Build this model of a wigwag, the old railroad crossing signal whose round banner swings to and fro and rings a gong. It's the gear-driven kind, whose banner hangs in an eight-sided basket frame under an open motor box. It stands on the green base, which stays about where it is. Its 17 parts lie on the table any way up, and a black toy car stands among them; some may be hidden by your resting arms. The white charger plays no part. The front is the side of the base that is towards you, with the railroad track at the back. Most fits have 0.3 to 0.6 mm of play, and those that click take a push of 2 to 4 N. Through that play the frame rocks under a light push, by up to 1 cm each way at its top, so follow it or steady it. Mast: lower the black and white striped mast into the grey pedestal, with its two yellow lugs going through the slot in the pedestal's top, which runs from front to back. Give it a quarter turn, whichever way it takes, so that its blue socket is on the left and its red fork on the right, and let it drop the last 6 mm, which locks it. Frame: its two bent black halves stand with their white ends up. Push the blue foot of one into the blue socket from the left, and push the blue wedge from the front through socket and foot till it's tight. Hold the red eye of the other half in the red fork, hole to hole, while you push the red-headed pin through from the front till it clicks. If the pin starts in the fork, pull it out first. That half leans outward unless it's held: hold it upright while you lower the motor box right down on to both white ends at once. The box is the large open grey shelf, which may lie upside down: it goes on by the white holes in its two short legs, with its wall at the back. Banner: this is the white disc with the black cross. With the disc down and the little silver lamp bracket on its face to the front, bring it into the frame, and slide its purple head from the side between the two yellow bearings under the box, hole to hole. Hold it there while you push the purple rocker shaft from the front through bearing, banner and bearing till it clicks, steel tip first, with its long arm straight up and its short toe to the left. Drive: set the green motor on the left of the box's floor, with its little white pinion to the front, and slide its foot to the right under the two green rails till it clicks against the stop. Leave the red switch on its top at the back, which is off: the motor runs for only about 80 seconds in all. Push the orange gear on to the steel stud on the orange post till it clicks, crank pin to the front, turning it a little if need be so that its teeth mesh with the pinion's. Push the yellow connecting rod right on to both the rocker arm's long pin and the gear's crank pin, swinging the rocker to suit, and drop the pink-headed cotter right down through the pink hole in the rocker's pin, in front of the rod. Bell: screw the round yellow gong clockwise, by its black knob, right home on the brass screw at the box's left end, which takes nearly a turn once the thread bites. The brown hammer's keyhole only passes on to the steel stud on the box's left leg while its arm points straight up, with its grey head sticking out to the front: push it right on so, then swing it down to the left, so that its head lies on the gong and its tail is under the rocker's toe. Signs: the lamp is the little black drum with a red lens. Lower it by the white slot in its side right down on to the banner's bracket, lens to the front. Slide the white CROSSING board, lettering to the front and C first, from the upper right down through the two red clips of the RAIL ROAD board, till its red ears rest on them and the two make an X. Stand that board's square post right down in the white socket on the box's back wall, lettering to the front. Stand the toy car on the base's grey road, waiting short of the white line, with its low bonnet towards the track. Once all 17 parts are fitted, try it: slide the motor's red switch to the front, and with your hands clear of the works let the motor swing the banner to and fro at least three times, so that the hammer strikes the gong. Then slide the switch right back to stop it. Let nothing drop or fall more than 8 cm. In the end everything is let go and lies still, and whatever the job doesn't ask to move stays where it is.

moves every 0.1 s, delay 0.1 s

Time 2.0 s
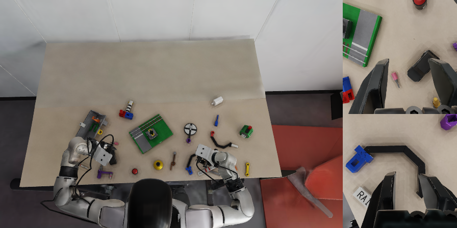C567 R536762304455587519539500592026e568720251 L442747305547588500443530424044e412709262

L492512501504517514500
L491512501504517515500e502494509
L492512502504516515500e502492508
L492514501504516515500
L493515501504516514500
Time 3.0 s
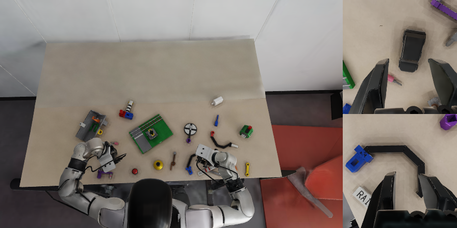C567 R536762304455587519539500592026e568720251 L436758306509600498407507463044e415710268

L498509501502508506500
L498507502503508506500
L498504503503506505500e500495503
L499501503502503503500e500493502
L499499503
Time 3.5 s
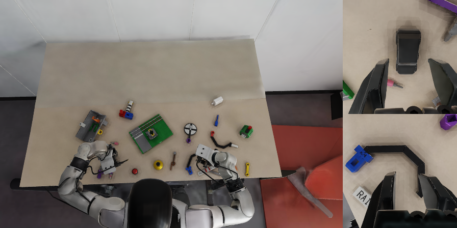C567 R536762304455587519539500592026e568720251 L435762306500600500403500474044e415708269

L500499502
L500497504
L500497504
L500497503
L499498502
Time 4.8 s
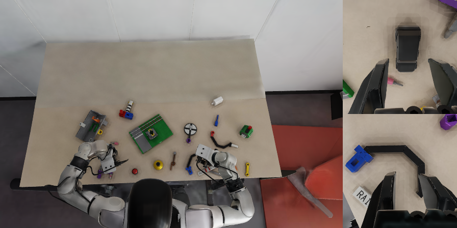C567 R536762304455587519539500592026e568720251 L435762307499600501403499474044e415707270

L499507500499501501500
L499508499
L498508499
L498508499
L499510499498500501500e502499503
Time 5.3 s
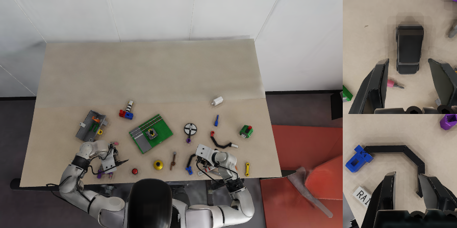C567 R536762304455587519539500592026e568720251 L434764308498600501403499475044e416709270

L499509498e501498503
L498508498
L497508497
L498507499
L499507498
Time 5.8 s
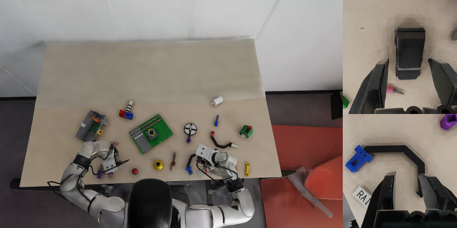C567 R536762304455587519539500592026e568720251 L434767308498600500403498475044e416709271

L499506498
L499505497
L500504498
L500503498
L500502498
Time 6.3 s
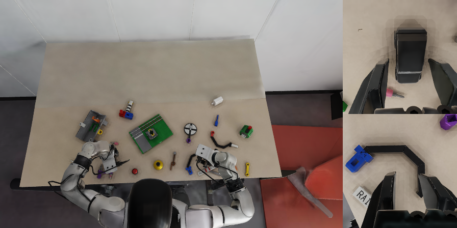C567 R536762304455587519539500592026e568720251 L434769308498600500403498475044e416709271

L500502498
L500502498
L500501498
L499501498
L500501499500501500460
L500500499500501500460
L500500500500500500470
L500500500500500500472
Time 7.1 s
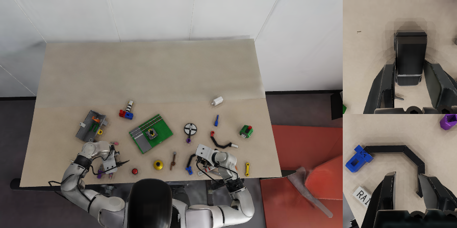C567 R536762304455587519539500592026e568720251 L434769307498600500403498475029e416709271

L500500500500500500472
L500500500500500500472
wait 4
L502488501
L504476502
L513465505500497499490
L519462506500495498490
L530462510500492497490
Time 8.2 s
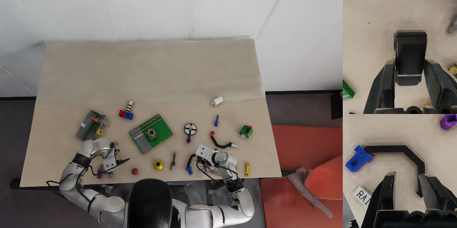C567 R536762304455587519539500592026e568720251 L436761309497600501403497474029e417706273

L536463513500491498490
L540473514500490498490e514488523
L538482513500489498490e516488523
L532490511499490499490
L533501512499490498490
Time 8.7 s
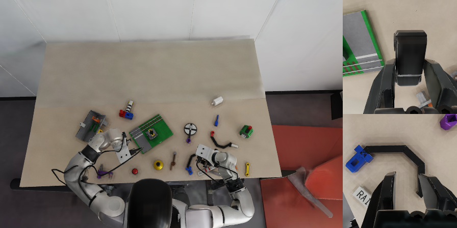C567 R536762304455587519539500592026e568720251 L453748315499600503408500461029e423702281

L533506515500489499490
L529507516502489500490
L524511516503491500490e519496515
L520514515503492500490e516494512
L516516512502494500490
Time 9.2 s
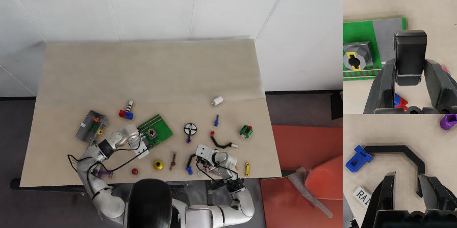C567 R536762304455587519539500592026e568720251 L466752320500600503413501451029e431704288

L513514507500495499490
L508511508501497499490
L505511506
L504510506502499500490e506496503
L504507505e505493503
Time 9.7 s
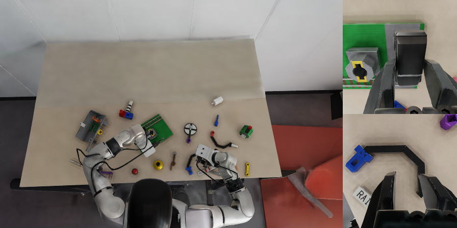C567 R536762304455587519539500592026e568720251 L470759322500600502415502447029e435705291

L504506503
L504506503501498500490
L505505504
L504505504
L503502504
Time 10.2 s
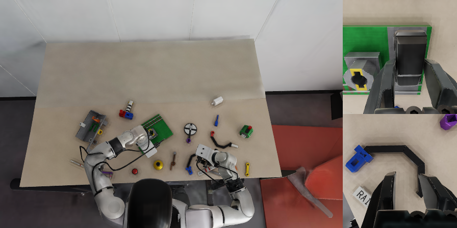C567 R536762304455587519539500592026e568720251 L471762322500600502416501446028e437704292

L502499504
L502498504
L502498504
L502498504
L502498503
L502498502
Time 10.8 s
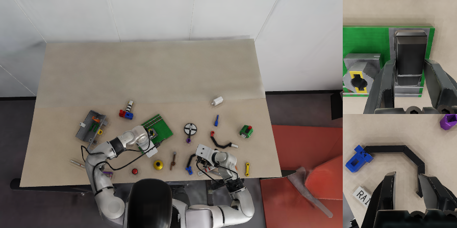C567 R536762304455587519539500592026e568720251 L472763322500600503416501445028e437705292

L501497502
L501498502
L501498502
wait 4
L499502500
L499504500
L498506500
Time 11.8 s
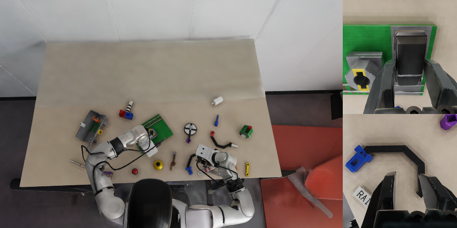C567 R536762304455587519539500592026e568720251 L472763323500600504416503446028e438705292

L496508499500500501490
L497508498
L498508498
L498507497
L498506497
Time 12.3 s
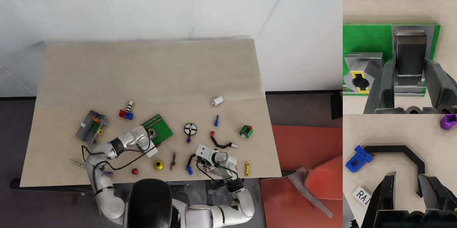C567 R536762304455587519539500592026e568720251 L472764323500600505416503446028e438705292

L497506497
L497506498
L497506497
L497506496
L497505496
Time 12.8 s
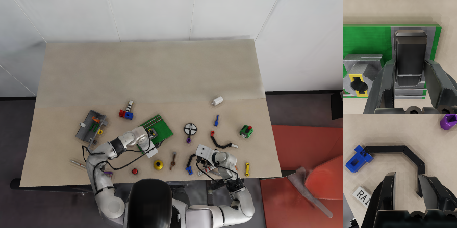C567 R536762304455587519539500592026e568720251 L472765323500600505416503446028e438706292

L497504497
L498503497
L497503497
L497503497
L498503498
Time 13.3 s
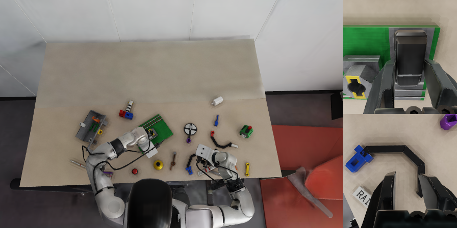C567 R536762304455587519539500592026e568720251 L471766323500600505416503446028e438706292

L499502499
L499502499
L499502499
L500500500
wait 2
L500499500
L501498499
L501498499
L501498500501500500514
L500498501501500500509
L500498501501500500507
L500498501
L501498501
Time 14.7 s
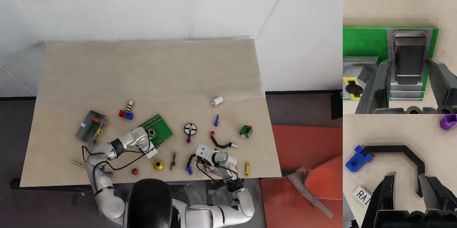C567 R536762304455587519539500592026e568720251 L471766322499600505416502446037e437706292

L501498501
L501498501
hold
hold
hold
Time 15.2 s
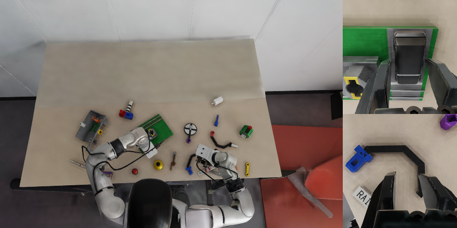C567 R536762304455587519539500592026e568720251 L471766322499600505416502445037e437705292

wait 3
L500491499
L500483499
L500475498
L502473496
L502482496
L502493496
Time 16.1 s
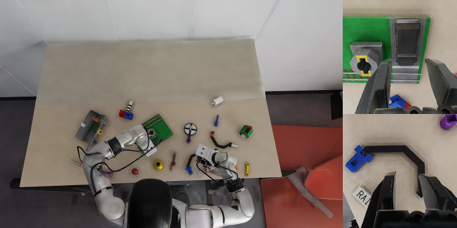C567 R536762304455587519539500592026e568720251 L471757323499600507416503446037e436702291

L501500497
hold
hold
hold
L497497498499494495540
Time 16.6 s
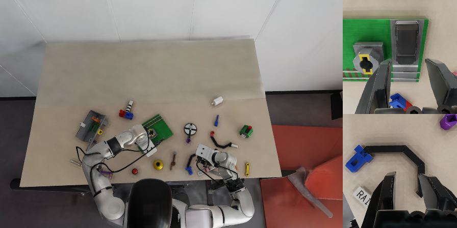C567 R536762304455587519539500592026e568720251 L471756322499600506416503446037e435701291

L494494497500487491540
L493493497502483488528
L496493498502482488509
L496493499503482488500
L496494500502482487500
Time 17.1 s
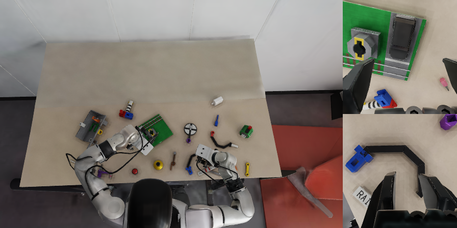C567 R536762304455587519539500592026e568720251 L467753321512599509433514427078e428700286

L495496501503482487500
L495496503503482487500
L495496504503482488500
L495496505503481488500
L494497506503481488500
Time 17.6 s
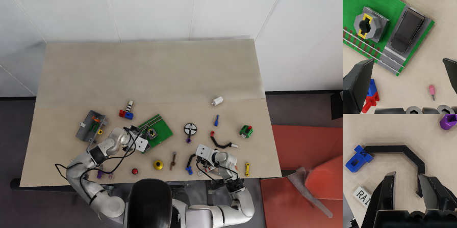C567 R536762304455587519539500592026e568720251 L465751322524596517457526413078e423701281

L493498506503481488500
L494499508503482488500
L494499508503482488500
L493499510503481488500
L492500510503481488500
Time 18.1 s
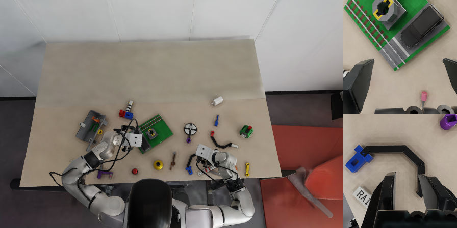C567 R536762304455587519539500592026e568720251 L462751325535590528489534406078e419703277

L492501511503481488500
L491501512503481488500
L490501514504480488500
L489502514504480489500
L489503515503480489500
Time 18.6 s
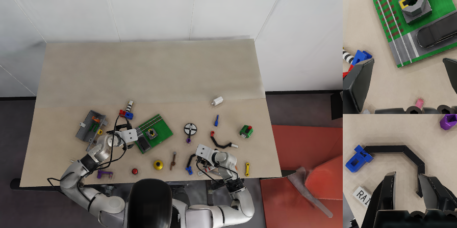C567 R536762304455587519539500592026e568720251 L459752330540582542522536409078e417706274

L490503516503481489500
L490505517503481488500
L489506517503480488500
L489506518504480488500
L489506518504480489500
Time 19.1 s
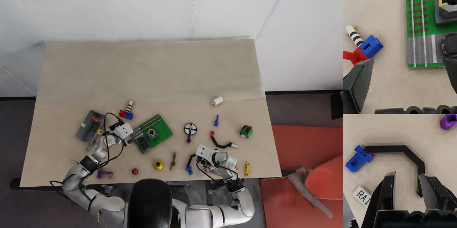C567 R536762304455587519539500592026e568720251 L456755338539572557556531423078e418712272

L487507519504480489500
L488507519503481489500
L487508520503480489500
L487509521503480489500
L486511520503481490500
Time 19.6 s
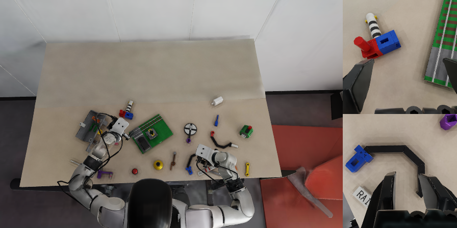C567 R536762304455587519539500592026e568720251 L452758346532564570580521444078e421719273

L487510518503483492500
L489509514503487494500
L491508511502489495500
L492507509501492496500
L494506507501493497500
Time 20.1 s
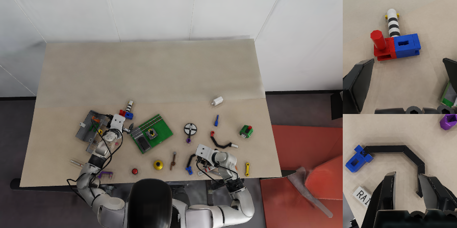C567 R536762304455587519539500592026e568720251 L449762353524559577592513462078e425724275

L495504507502494497500
L497502508502495497500
L496504507501495498500
L497503506501495498500
L498501504502497499500
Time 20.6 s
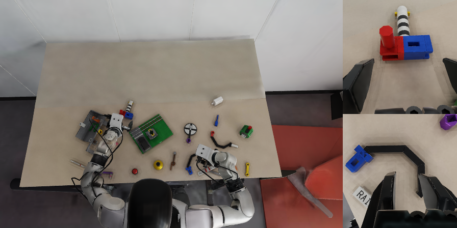C567 R536762304455587519539500592026e568720251 L447764356520558579595509469078e427726276

L500499502
hold
hold
hold
hold
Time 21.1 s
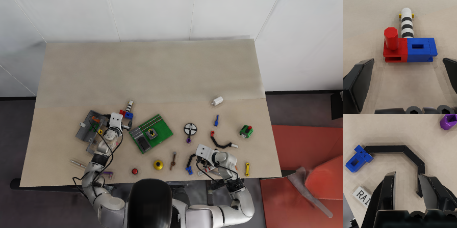C567 R536762304455587519538500592026e568720251 L447764357519556581596508472078e428726276

hold
hold
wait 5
L500501501
hold
L500503504
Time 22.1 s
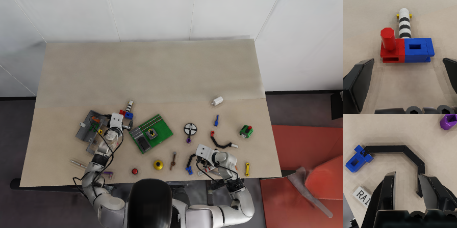C567 R536762304455587519538500592026e568720251 L448764356520556580595508471078e428726276

L499503506500500500500
L500503507
L500502507
L501503507500501499500
L501503506
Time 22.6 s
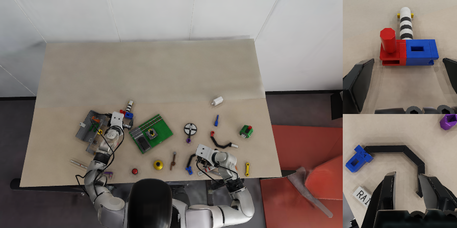C567 R536762304455587519538500592026e568720251 L448766359519556580596508471078e430726278

L500503507
L501502507
L501502506
L501502506
L501502506
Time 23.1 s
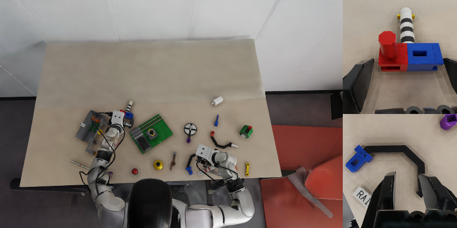C567 R536762304455587519538500592026e568720251 L448768361520556580595507471078e433726280

L501502506
L500502505
L501500504
L501500504
L502499503
